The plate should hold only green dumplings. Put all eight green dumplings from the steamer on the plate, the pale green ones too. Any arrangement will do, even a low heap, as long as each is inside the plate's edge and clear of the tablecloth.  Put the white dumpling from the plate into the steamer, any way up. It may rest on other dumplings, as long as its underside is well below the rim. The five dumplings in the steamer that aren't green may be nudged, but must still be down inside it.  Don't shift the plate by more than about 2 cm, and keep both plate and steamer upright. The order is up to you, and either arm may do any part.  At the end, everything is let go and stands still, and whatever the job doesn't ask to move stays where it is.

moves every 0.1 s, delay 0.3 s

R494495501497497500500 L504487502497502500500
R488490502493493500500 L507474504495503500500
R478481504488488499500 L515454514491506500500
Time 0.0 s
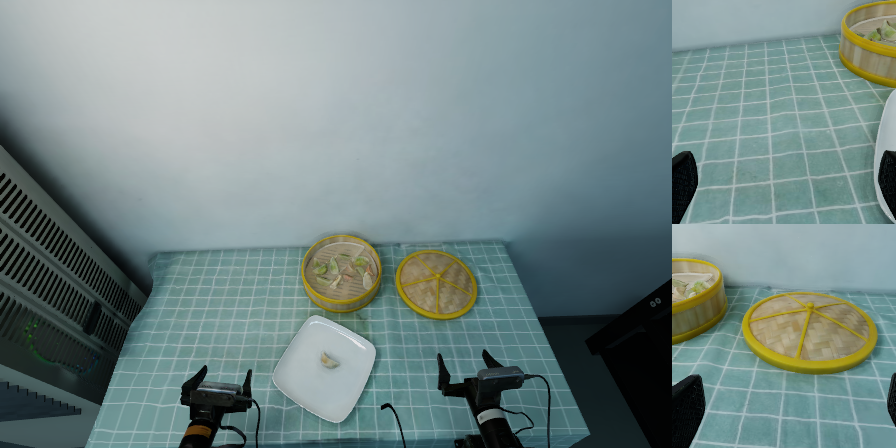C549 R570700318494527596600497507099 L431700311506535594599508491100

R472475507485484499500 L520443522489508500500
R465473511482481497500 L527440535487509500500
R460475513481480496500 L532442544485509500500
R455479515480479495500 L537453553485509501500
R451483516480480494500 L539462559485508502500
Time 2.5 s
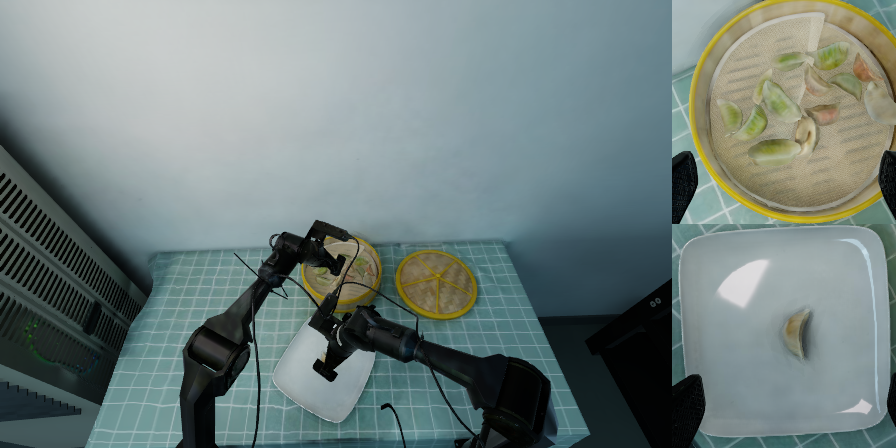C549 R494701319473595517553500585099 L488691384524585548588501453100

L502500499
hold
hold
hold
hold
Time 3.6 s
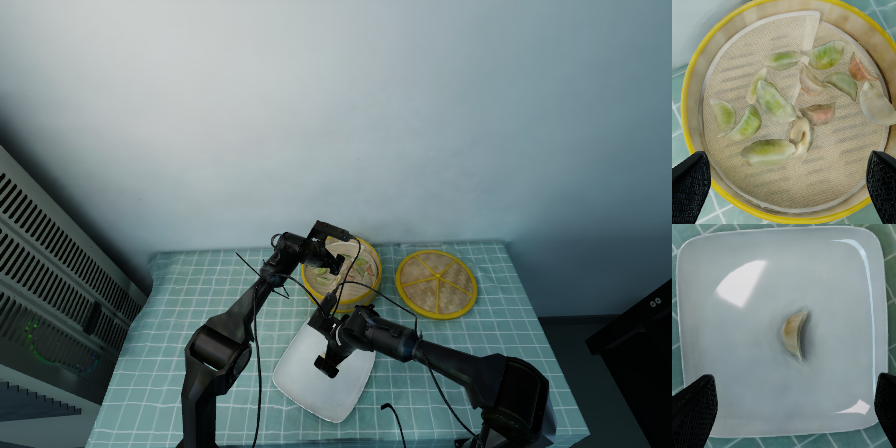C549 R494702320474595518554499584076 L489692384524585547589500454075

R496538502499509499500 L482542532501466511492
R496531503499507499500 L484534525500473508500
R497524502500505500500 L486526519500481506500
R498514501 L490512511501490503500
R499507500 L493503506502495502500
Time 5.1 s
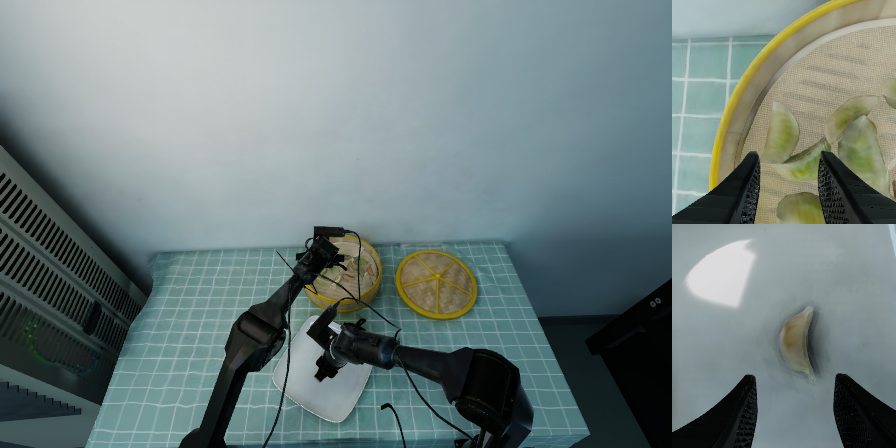C549 R492719320479596520565499576041 L481713398486586549599515502031

R497519505502499502500 L497517508503501500500
R493530508503499504500 L496527514505501500500
R491538510504499504500 L496534519506501500500
R491534509503499503500 L495533520504501500500
R492528509 L493530518
R494519507 L493521513
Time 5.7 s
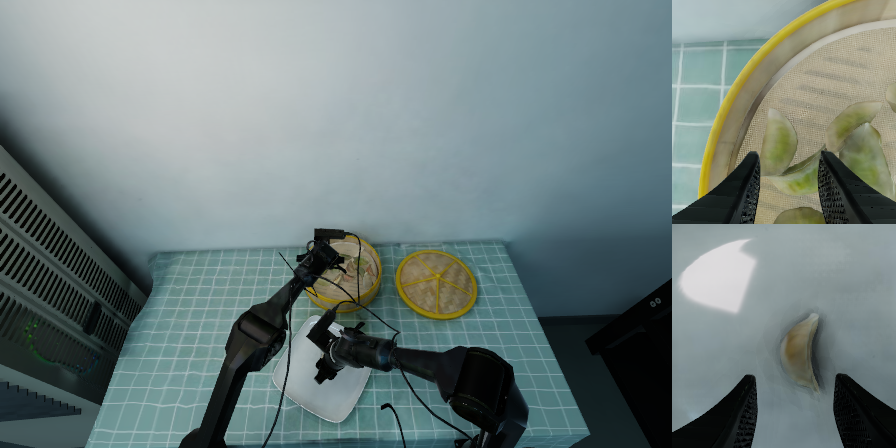C549 R491725321476595521564499577041 L481718401487584553599515502031

R496513506 L495518509
R498507505500501501495 L496516504499500501495
R499504503500501501495 L496515501498500501495
R500502503500501500492 L496514499498500502492
R501501503500501500492 L496514498497499502492
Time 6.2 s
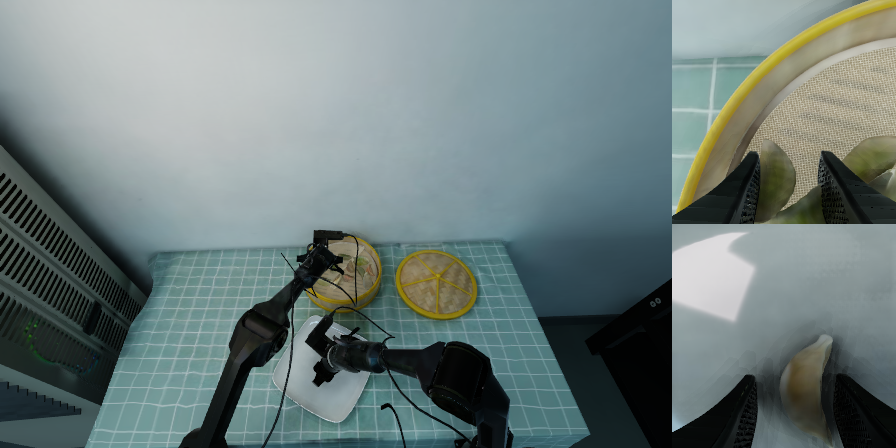C549 R488735323474594523562498578040 L480724406488582557599514502030

R501502502500501500492 L495513498497499502492
R501502502499501500492 L495513498497499502492
R501501502499501500492 L495512497497499502492
R501501502500501500492 L495510497497499501494
R501501502500501500492 L496509498498499501495
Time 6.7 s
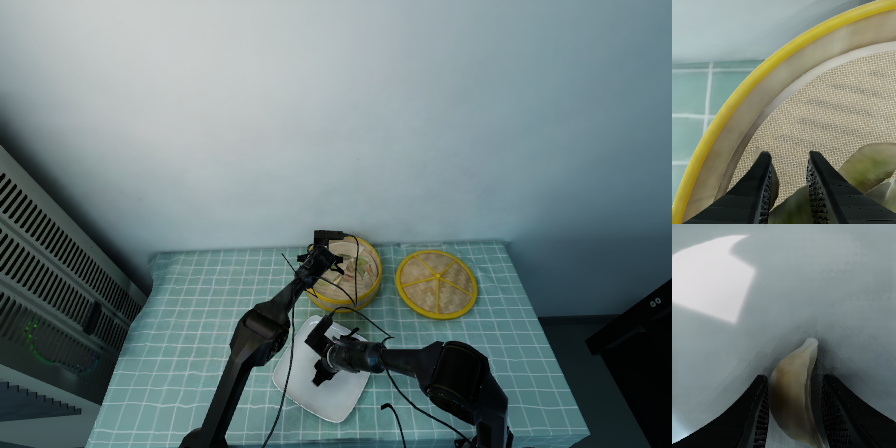C549 R488735323473593523563499578027 L480725407488581557599513501017

R501501501500501500495 L496508498498499501495
R501501501500500500495 L496508497498499501495
R501501501500500500506 L497507497
L498507496
L498507496
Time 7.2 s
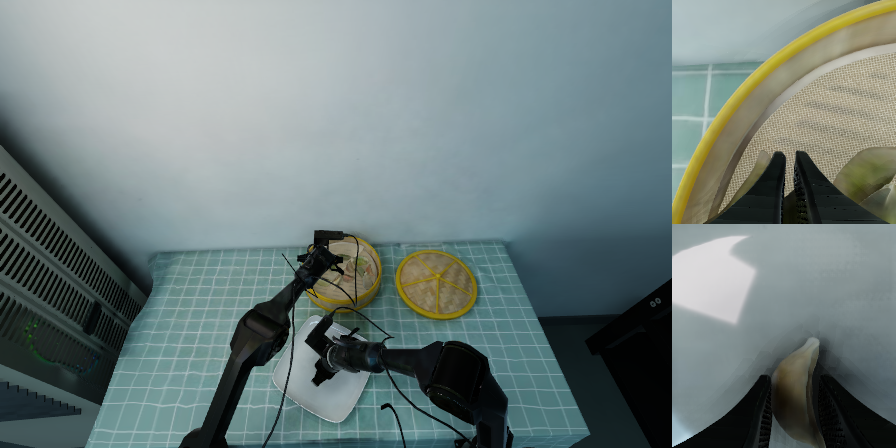C549 R488735323473593523563499578025 L480725408488581558599514501002

L498507496
L499506497
L499506497
L499506497
L499506497
L499506497
L499506497
L499506497
L499506497
L500496493
L500487490
L502475480498500501536
L505462472498500501536
L507459472500500500524
L514458477503501498505
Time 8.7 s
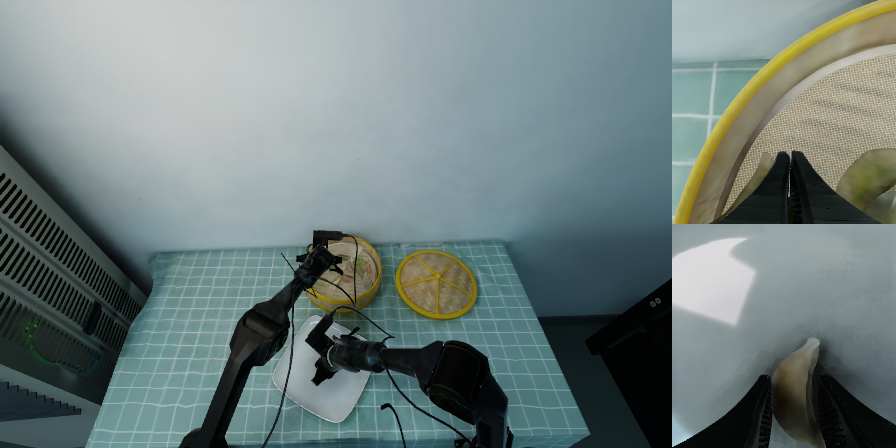C549 R488735324472593523563499577025 L479725407487581556599515502006

L514463489505502496500
L513466500507502495500
L510469505507502495500
L510470506507502495500
L511470506508502495500
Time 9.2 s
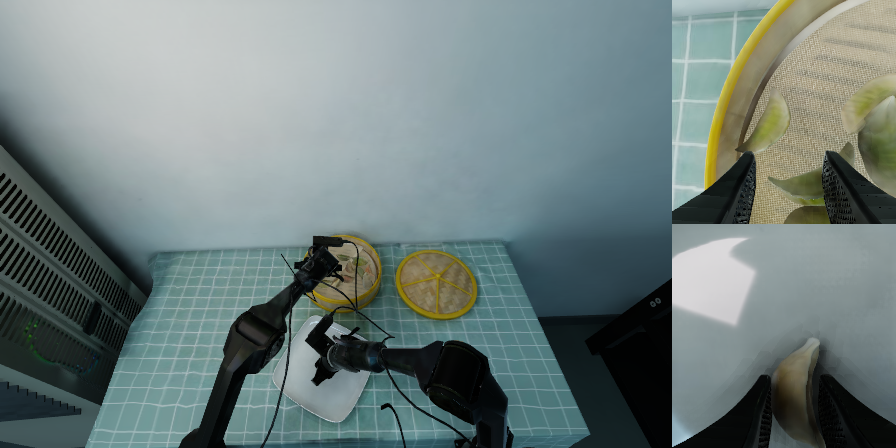C549 R488735324472593523563499577025 L478721396482585549598519503035

L511469507508502495500
L510474506507502496500
L508483505505502497500
L506490504503502498500
L503495504
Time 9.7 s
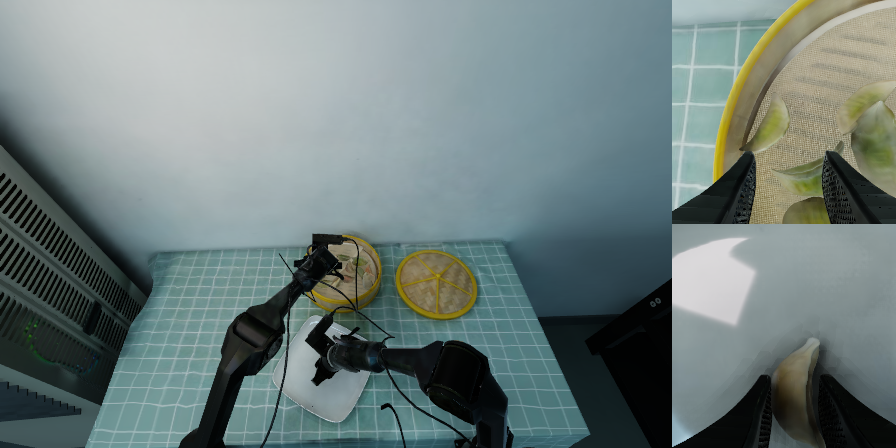C549 R488735324472593523563499577025 L479717396484584551598517503035

L502497503
L501498502
L500500501
hold
hold
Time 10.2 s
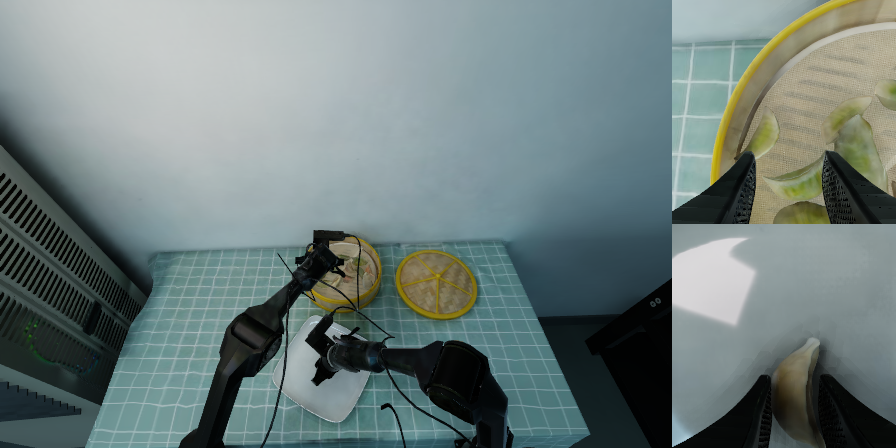C549 R488735324472593523563499577025 L481713397486583555599515502035

hold
L499501497498502507495
L498500495496505515495
L498501493495507519493
L497505491494507520500
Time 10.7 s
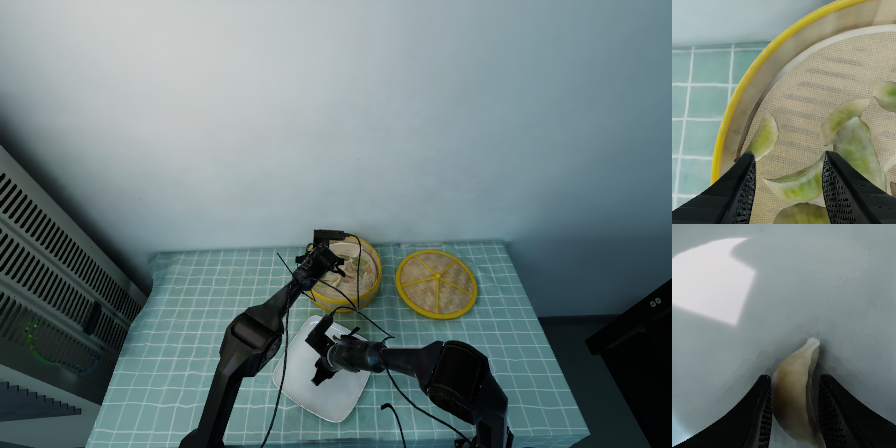C549 R488735324472593523563499577025 L481713397486582555599515502035

L496507492495504514500
L495507495496501508500
L495507497497500504500
L496507498498499503500
L496507498
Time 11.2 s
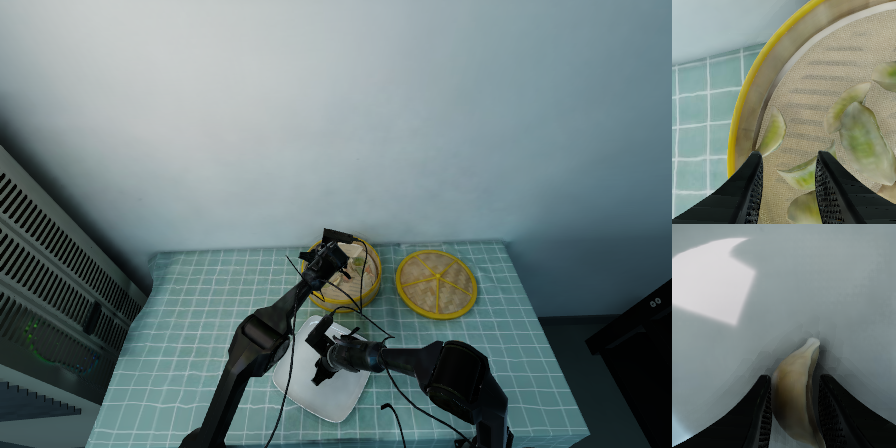C549 R488735324472593523563499577025 L482711396476581553594533492028

L496507498
L497506498
L499503499
hold
hold
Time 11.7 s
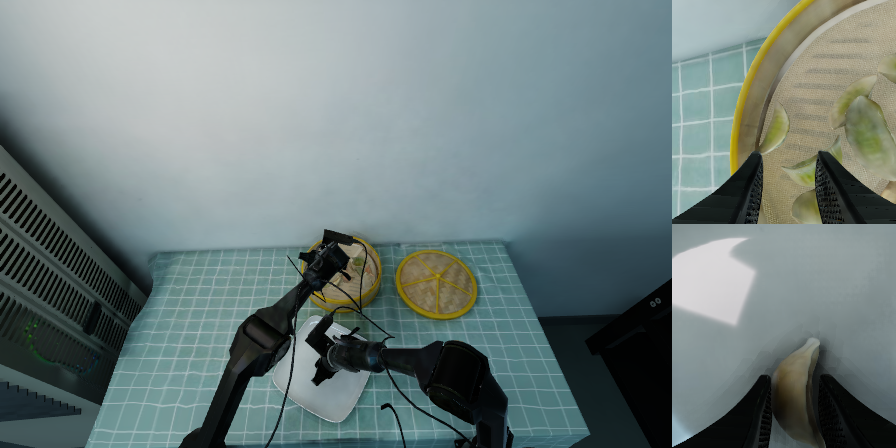C549 R488735324472593523563499577025 L481712395474581552593535492028

hold
hold
L496508505500499497500
L491516510500497496500
L488527516500495493500
L485537520498493491500
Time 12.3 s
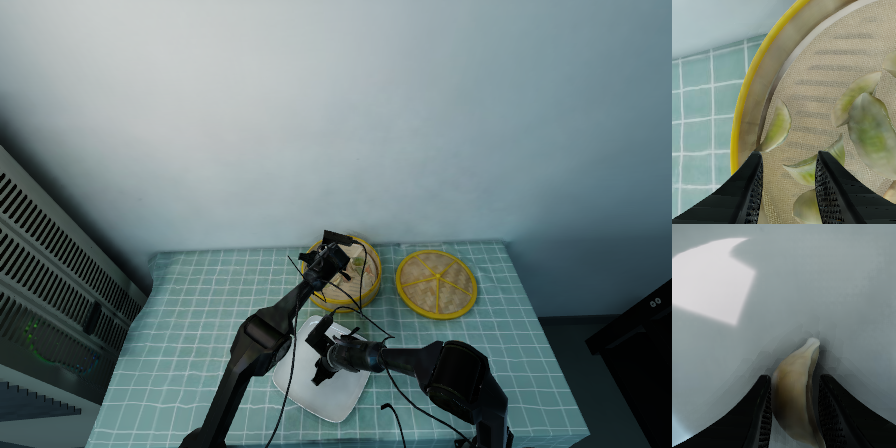C549 R488735324472593523563499577025 L481712395473582551593535492028

L486537518498495493500
L490531516499497495500
L496518513500499497500
L499513510
L499510505500500497500
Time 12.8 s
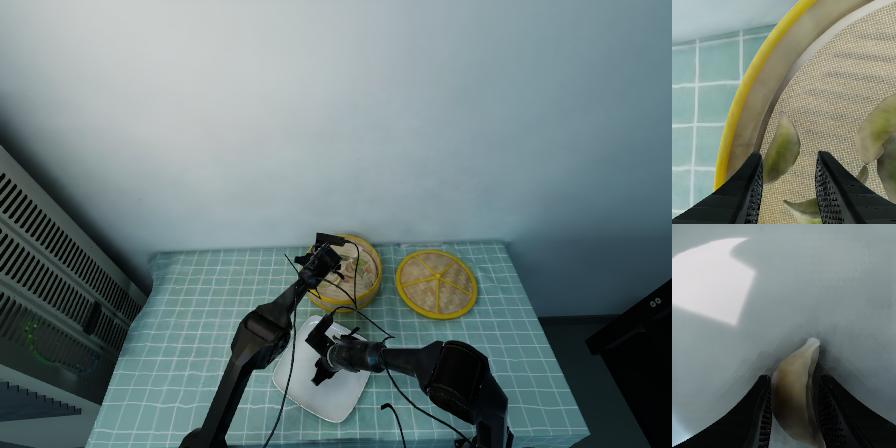C549 R488735324472593523563499577025 L476723401476583549596529498028

L499508502499501496500
L501507501499501493500
L503506499498500491500
L505506498497500488500
L506505498496500486500
